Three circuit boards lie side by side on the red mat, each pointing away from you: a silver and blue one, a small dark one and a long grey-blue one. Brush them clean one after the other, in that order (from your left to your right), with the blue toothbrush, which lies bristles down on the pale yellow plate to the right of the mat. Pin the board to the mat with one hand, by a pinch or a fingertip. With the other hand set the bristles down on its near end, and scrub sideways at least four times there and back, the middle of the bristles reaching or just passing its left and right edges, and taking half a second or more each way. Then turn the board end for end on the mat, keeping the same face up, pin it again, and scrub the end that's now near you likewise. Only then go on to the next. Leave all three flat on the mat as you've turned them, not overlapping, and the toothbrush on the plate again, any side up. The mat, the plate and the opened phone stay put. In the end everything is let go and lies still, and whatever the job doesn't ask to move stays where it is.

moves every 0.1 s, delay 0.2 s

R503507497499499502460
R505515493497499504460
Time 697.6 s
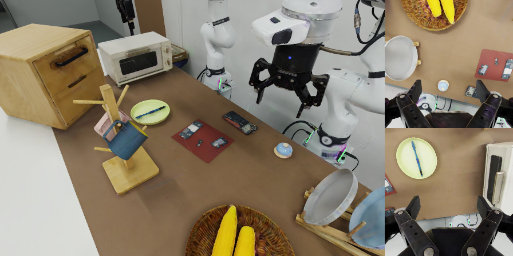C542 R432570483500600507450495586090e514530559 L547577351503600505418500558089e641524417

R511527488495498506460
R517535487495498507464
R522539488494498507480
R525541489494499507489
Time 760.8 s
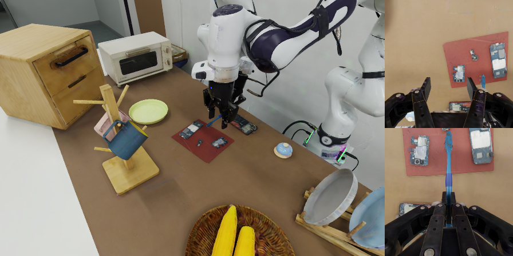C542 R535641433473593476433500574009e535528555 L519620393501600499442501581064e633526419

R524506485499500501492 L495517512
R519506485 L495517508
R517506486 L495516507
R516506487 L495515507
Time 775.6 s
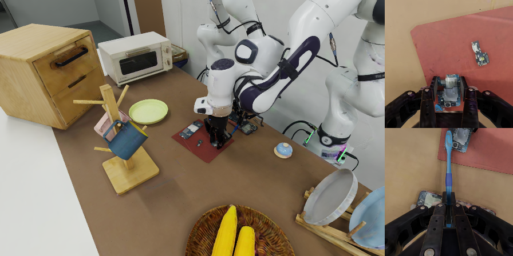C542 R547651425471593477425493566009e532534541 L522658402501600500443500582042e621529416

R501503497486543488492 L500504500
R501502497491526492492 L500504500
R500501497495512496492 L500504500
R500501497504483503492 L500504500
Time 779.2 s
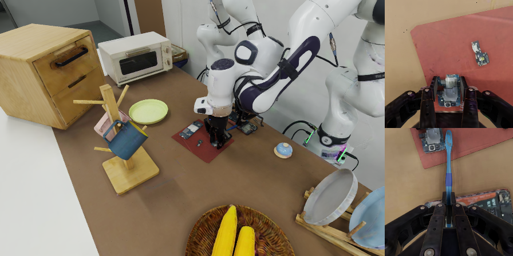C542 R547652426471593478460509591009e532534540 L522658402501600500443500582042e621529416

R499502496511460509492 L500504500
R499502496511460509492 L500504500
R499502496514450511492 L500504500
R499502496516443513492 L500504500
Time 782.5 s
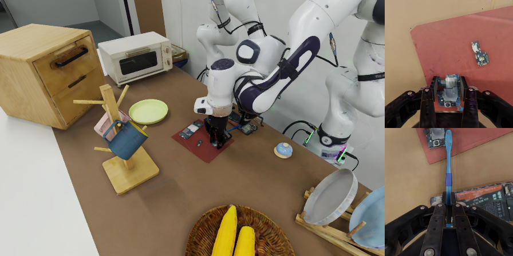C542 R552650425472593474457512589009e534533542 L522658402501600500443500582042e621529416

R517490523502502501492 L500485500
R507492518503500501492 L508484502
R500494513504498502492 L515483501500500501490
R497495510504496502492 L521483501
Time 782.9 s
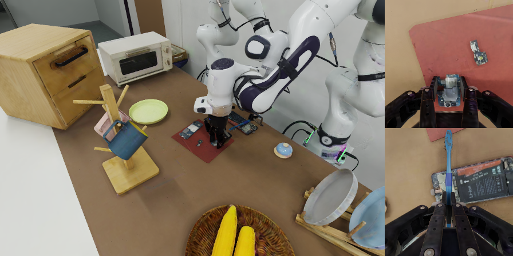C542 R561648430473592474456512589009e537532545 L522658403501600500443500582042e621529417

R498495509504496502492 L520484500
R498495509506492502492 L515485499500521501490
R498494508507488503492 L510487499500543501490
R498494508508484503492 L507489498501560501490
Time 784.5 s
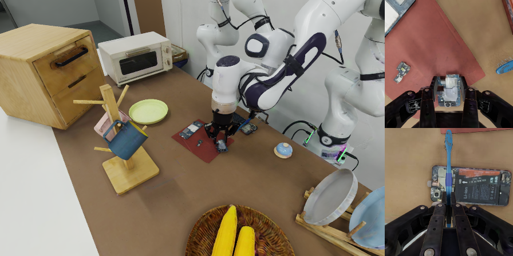C542 R561647432475594476433501574009e537531547 L526657405501600501600499496042e625528418

R499500502 L503494494499576501490
L503496493499554501490
L503498492499532501490
L503500493499515500490
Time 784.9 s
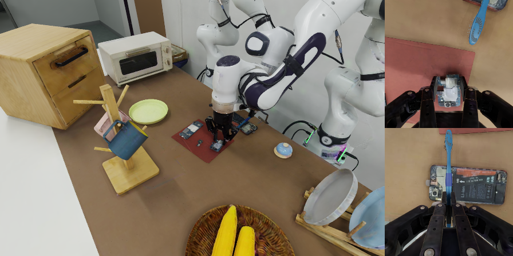C542 R561646433474594477433500574009e537531548 L526657405500600501577500437042e625528418

L502502494499508500490
L501503494499505500490
L500503493499504501490
L500503493499503501490
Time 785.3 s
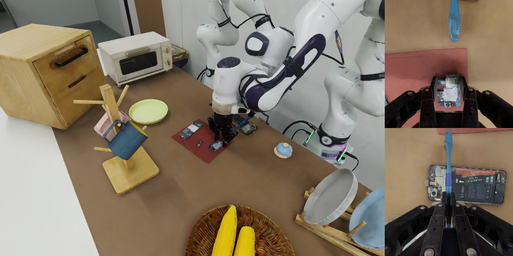C542 R560646433474594477433499574009e537531548 L527658405501600501565500424042e625528417

L500504493499503501490
L500504493499503501490
L500504493499503501490
L500504493499503500490
L500504493499503500490
L500504493499503500490
L500504493499503500490
L500504493499503500490
L500504493499503500490
L500502493499503500514
L500500493
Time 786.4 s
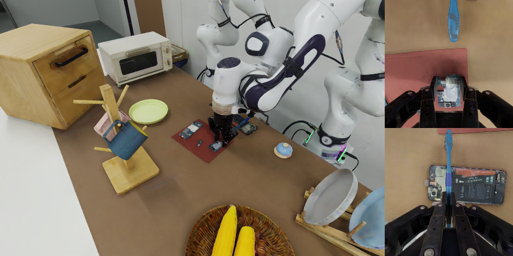C542 R560646433474594477433499574009e537531548 L527658405500600501565500424042e624528417

L500498493499503500508
L500497493
R496501497 L500489493
R491501494 L502484491
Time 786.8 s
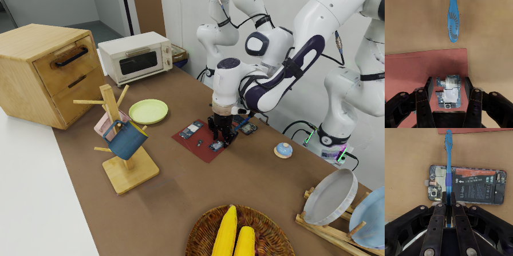C542 R560646433474594477433499574009e537531548 L526659406500600501564500423050e624528417

R483503489499499500492 L501481490499501500513
R476503484 L499478489499501500513
R478504484500497500492 L492480485499500500513
R483505485500497500492 L486483482
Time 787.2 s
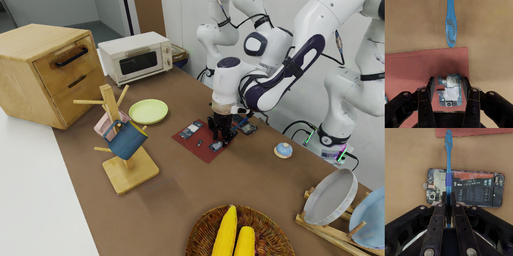C542 R558646433474594477433500575009e536531547 L526658405500600500564501423056e624528417

R489505486 L485490481500499498500
R492504485 L485497482
R489505482 L490501485500499497500
R486505480 L493502487500500497500
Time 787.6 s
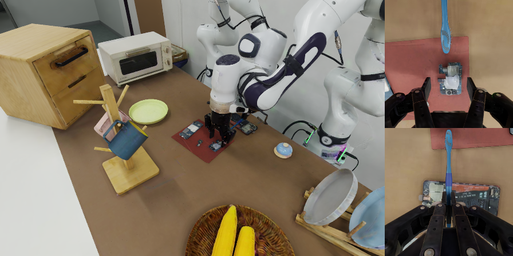C542 R552647430474594477433499574009e535531546 L522655403497600500565502424063e624528417

R485506480 L496499489
R488506482 L497496490
R491506483 L498494490
R493505485 L499494491
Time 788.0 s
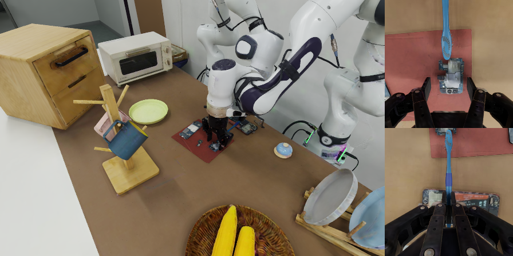C542 R548648427474594477433500574009e533532544 L520658401499600502566502425063e621529415

R493504485 L499494491
R492504485 L499494491
R493504487 L499494491
R493504487 L498494490
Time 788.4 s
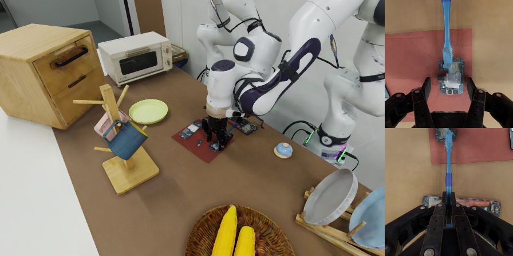C542 R546648425475594477433500574009e532533542 L520658401499600502566502425063e620530415

R493504487 L498493490
R495503489 L499494492
R496503490 L500495495
R498503491 L501497499
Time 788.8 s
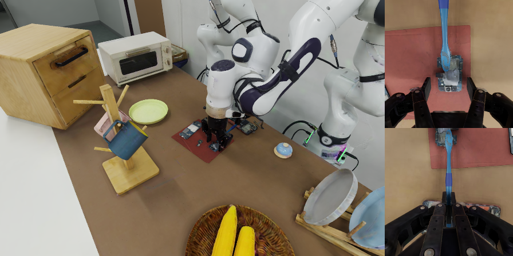C542 R545649424475594478433500574009e531533541 L520658400499600501566501425063e620530415

R498503492
R499502492
R499502492
R499502493
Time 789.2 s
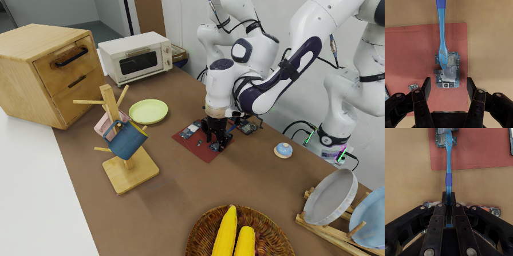C542 R544649423475594477432500574009e531534541 L520657399500600500566500425063e620530414

R499502495
R499502497
hold
hold
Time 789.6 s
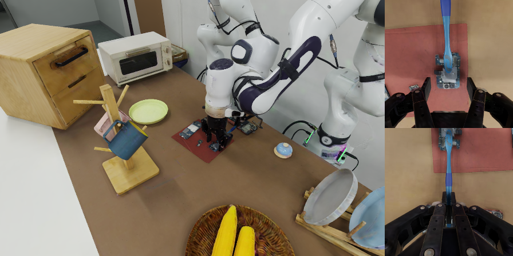C542 R544650421475594477431500573009e531534540 L520657399500600500566500424063e620530414

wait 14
L499503499
L498507498
L498510498
L498512498
L497512498
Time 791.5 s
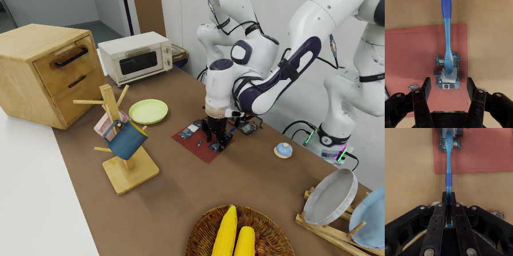C542 R544650421475594476431500573009e530535539 L520658399501600501566500425063e620530414

L496511498
L495510498499500502491
L495510498499500502491
L495510498499500502488
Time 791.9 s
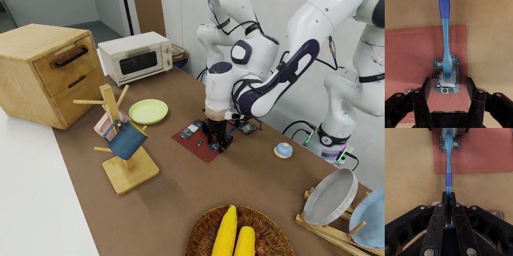C542 R544650421475594476431500573009e530534539 L521659399502600501566500425063e619530414

L498511495
L498512495499499501492
L499512494499499501495
L499512494499499501491
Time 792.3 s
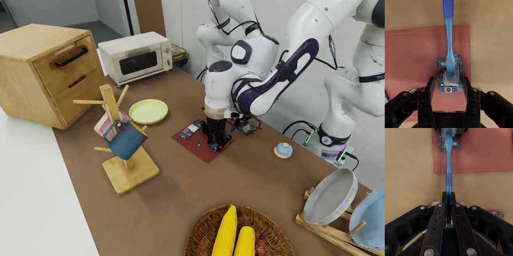C542 R544650421475594476431500573009e530534539 L520659400501600501565500424051e619530414

L500513493
L500513493499498500460
L501512492499498500460
L501512492499498500460
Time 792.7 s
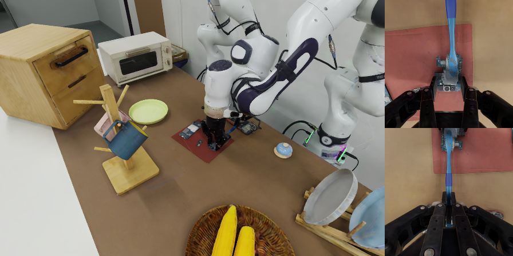C542 R544650421474594476431500573009e530534539 L519658401500600501565501424042e619530414

L502512492499498500460
L501513492
L501513492
L500500500500500500490
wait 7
R499500502 L500502500
R498501504500502500492 L500504500
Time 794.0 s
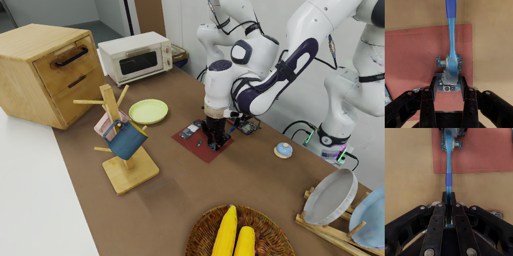C542 R544650421475594476431500573009e530534539 L519658401500600501565501424042e619530414

R498502504 L500504499
R498502503 L500504499
R498502502 L500504499
R498502501 L500504499
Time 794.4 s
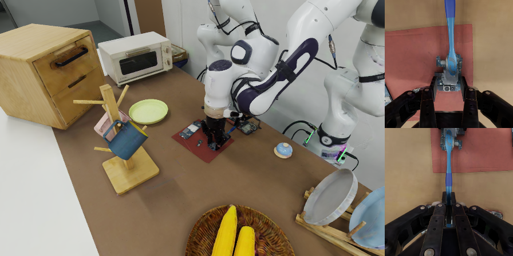C542 R544650422474594477431499573009e530534539 L519658401500600501565501424042e619530414

R498502501 L500504499
R498503501 L500504499
R498503500 L500504499
R498504500 L500504499
R498504499499502499492 L500504499
R498504499 L500504499
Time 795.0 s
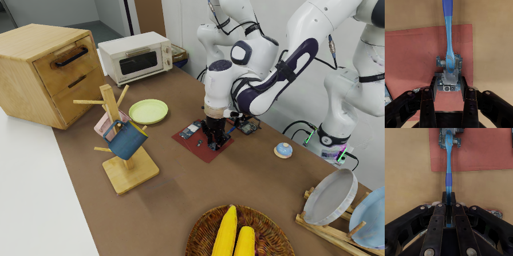C542 R544651423474594477431499573009e530534539 L519658401500600501565501424042e619530414

R500500500500500500492 L500500500
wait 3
R500500500503491502492 L500501500
R500500500505481505492 L500503500
R500500500507474506492 L500503500
R499501500508470507492 L500503500
R498501500506478506492 L500503500
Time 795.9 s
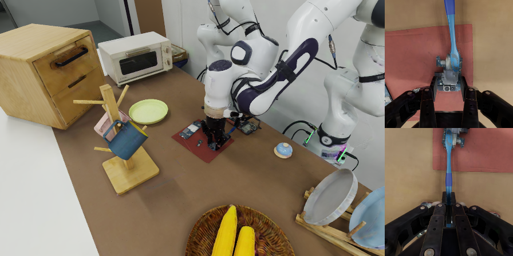C542 R544651423475594477424495565009e530534540 L519658401500600501565501424042e619530414

R497501499504487504492 L500503500
R497502499496516497492 L500503500
R497502499489541490492 L500503500
R497502499485558486492 L500503500
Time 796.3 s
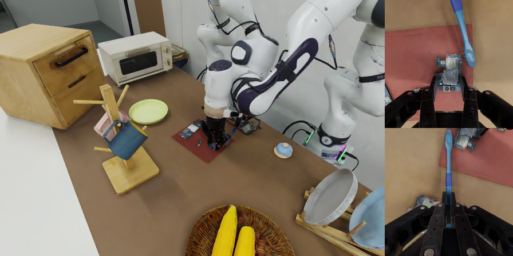C542 R544651423475594477415490551009e530534540 L519658401500600501565501424042e619530414

R498502499487547489492 L500503500
R500501499486552488492 L500503500
R501500500490537491492 L500503500
R500500500493525494492 L500503500
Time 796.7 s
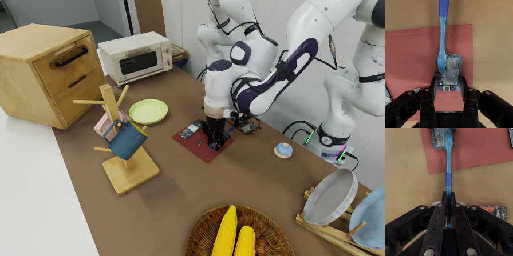C542 R544651423475594477450507586009e531534540 L519658401500600501564501424042e619530414

R500500500502490502492 L500503500
R500500500510463509492 L500503500
R500500500515445513492 L500503500
R499500500512454511492 L500503500
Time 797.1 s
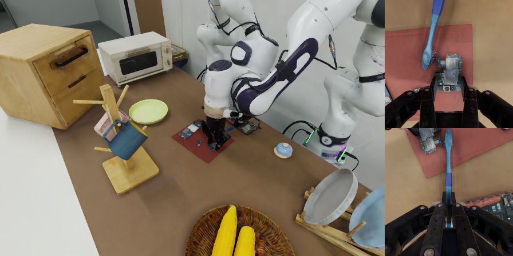C542 R544651423474594477458510590009e531534540 L519658401500600501564501424042e619530414

R498501500514449512492 L500503500
R498502500510464509492 L500503500
R498502499507477506492 L500503500
R498502499498511498492 L500503500
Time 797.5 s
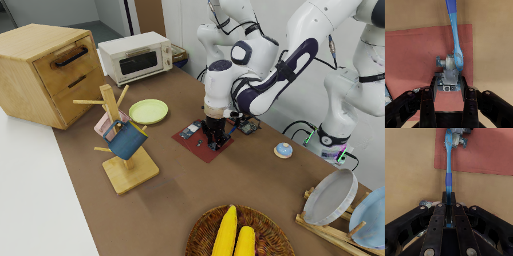C542 R544651423475594477420493559009e530534540 L519658401500600501564501424042e619530414

R498503498490539491492 L500503500
R498503498485556487492 L500503500
R498503499488547489492 L500503500
R500502499486552488492 L500503500
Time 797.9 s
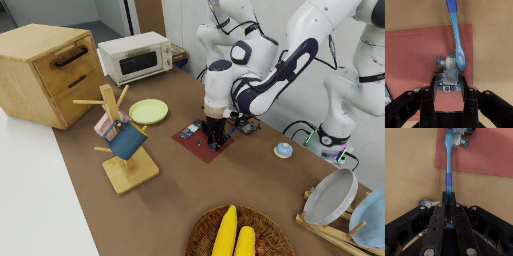C542 R544651423475594477426497567009e530534540 L519658401500600501564501424042e619530414

R500501499490537491492 L500503500
R500501499493524494492 L500503500
R500500499502490502492 L500503500
R500500499510462509492 L500503500
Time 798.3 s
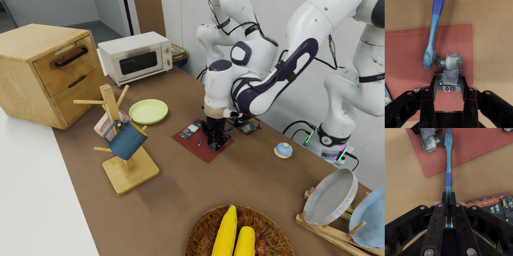C542 R544652423474594478464512593009e531534540 L519658401500600501564501424042e619530414

R500500499515445513492 L500503500
R500500499512454511492 L500503500
R499501499514450512492 L500503500
R498502499510464509492 L500503500
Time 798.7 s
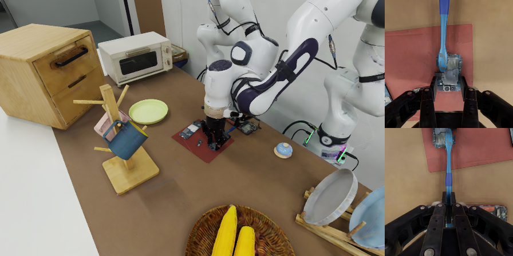C542 R544651423475594477430499572009e531534540 L519658401500600501564501424042e619530414

R497503498507477506492 L500503500
R497503498498511498492 L500503500
R497504498490539491492 L500503500
R498504498485557487492 L500503500
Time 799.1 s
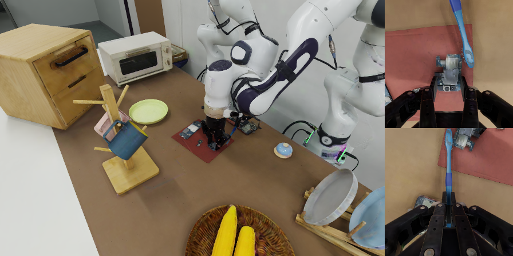C542 R544651423475594477415490552009e530534540 L519658401500600501564501424042e619530414

R499504498488547489492 L500503500
R500503499486552488492 L500503500
R500502499490537491492 L500503500
R500502499493525494492 L500503500
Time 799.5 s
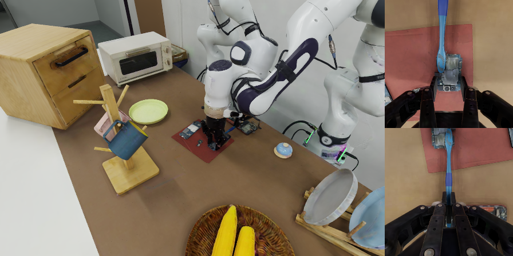C542 R544652423475594478450507586009e531534540 L519658401500600501564501424042e619530414

R500501499502490502492 L500503500e499501494
R500501499510462509492 L500503500e499501494
R500501499515444513492 L500503500
R500501498512454511492 L500503500
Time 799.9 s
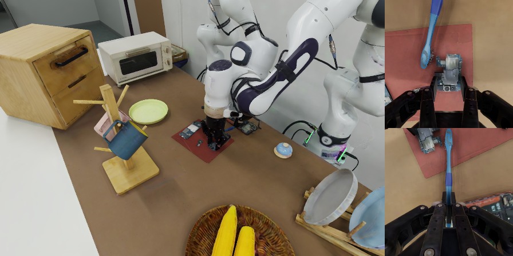C542 R544652423474594478458510590009e531534540 L519658401500600501564501423042e619530414

R499501498514449512492 L500503500
R498502498510463509492 L500502500
R498503498507476506492 L500502500
R497504498498511498492 L500503500
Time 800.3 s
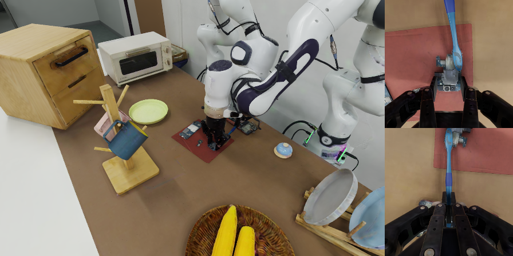C542 R544651423475594477417491555009e530534540 L519658401500600501564501423042e619530413

R498504498490539491492 L500503500
R498505498485557487492 L500503500
R499504498488547489492 L500502500
R500504498486552488492 L500502500
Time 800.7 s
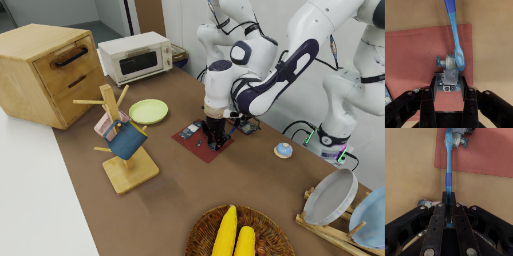C542 R544651423475594477431499572009e530534540 L519658401500600501564501423042e619530413

R500503498490537491492 L500503500
R500502498493524494492 L500503500
R500501498502490502492 L500503500
R500501498510462509492 L500502500
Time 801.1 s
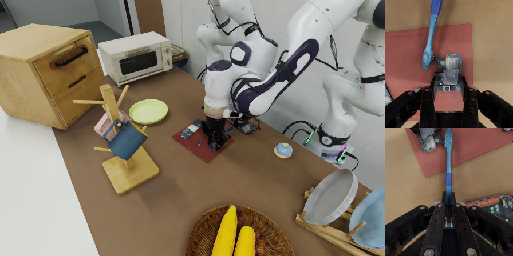C542 R544652423474594478462511592009e531534540 L519658401500600501564501423042e619530413

R500501499515445513492 L500503500
R500501498512454511492 L500503500
R499502498514449512492 L500503500
R498503498510464509492 L500502500
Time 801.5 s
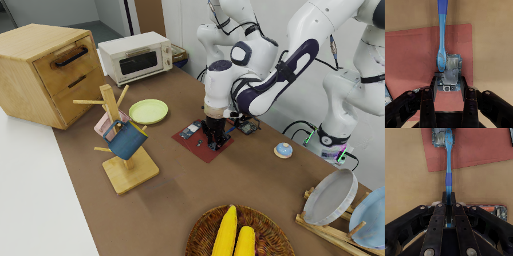C542 R544652423475594477430499572009e531534540 L519658401500600501564501423042e619530413

R498504498507477506492 L500502500
R498505498498511498492 L500503500
R498505498490539491492 L500503500
R498505497486555487492 L500502500
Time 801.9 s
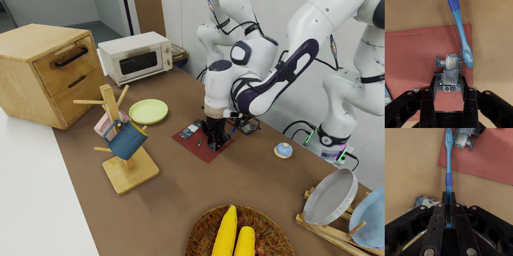C542 R544651423475594477415490552009e530534540 L519658401500600501564501423042e619530413

R498504497484561486492 L500502500
R500504498488544490492 L500503500
R501503498493526494492 L500502500
R500502498496512497492 L500503500
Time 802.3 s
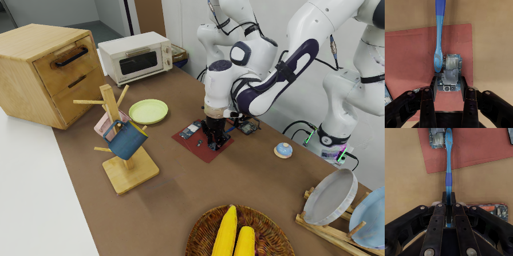C542 R544652423475594478453508588009e531534540 L519658401500600501564501423042e619530413

R499501498498506499492 L500502500
R499501498498504499492 L500502500
R500501498499503499492 L500503500
R501501498 L500502500
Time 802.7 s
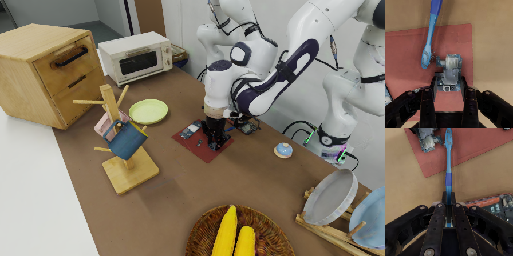C542 R544652423474594478462511592009e531534539 L519658401500600501564501423042e619530413

L500502500
L500503500
L500503500
L500502500
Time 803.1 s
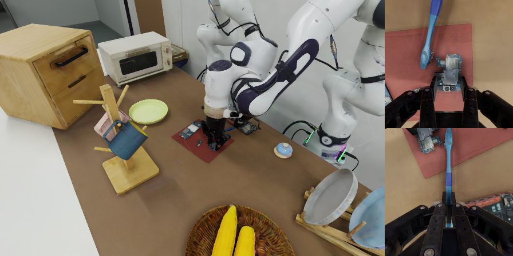C542 R544652423474594477463512592009e531534539 L519658401500600501564501423042e619530413

L500503500
R501495500 L500500500500499500514
R502489501 L500498500
R503486504501496501492 L500497500500499500508
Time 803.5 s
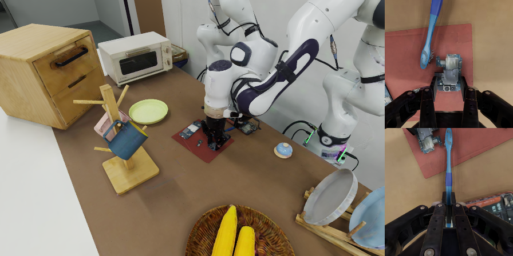C542 R544652423474594477464512592009e531534540 L519658401500600501564501423042e619530413

R503485507501493501492 L500496500
R492486512503487502492 L499488500
R481488516504484503492 L499483501
R470492517504481503492 L495477501500495500500
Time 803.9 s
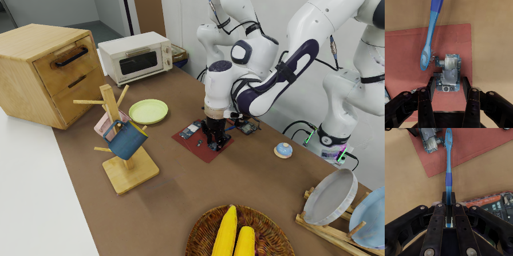C542 R544649423475594476460512591009e531533541 L519659400500600501564501423050e619530413

R464494516504480503492 L492471501500491500500
R465497514503481503492 L478471500499486500500
R468499512503482503492 L467475500499483500500
R475499510503484502492 L463480500500484500500
